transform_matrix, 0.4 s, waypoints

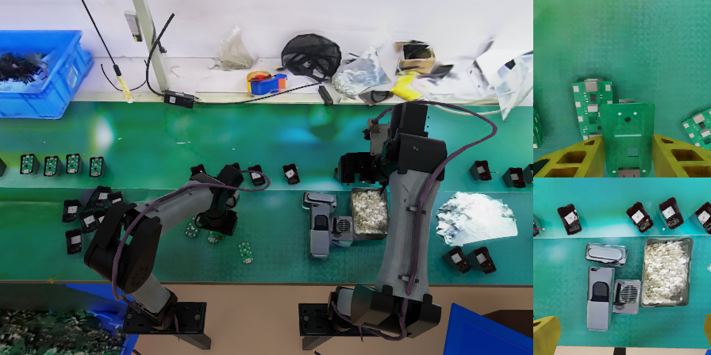R 270 -269 312, 46 2 -89, 2 -100 -2, 94. L 237 95 53, 3 -2 -100, -26 -97 2, 30. Camera -139 -31 918, 54 0 -84, 1 -100 1
right matrix: 0.886 0.020 0.463 0.270 0.011 -1.000 0.024 -0.269 0.463 -0.016 -0.886 0.312; gripper: 0.094
left matrix: 0.965 -0.261 0.030 0.237 -0.260 -0.965 -0.025 0.095 0.035 0.016 -0.999 0.053; gripper: 0.030

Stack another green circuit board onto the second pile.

right matrix: 0.886 0.021 0.463 0.270 0.011 -1.000 0.024 -0.269 0.463 -0.016 -0.886 0.312
left matrix: 0.963 -0.267 0.032 0.242 -0.266 -0.964 -0.027 0.112 0.038 0.018 -0.999 0.044; gripper: 0.023
